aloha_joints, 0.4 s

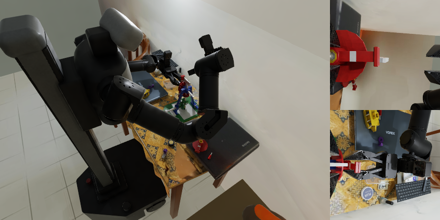R joints -64 -37 42 -112 -22 61 75, 450 -16 331, -4 71 -70, 100 6 0, 25. L joints -17 30 -17 -81 32 2 -77, 446 73 181, 5 -100 0, -99 -5 9, 24. Camera -62 -707 959, 30 60 -74, 89 -45 0
[-0.291, 0.524, -0.292, -1.421, 0.561, 0.034, -1.338, 0.26, -1.119, -0.650, 0.737, -1.960, -0.389, 1.064, 1.316, 0.27]

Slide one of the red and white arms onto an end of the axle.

[-0.295, 0.517, -0.299, -1.425, 0.553, 0.037, -1.328, 0.00, -1.119, -0.650, 0.737, -1.960, -0.389, 1.064, 1.316, 0.27]
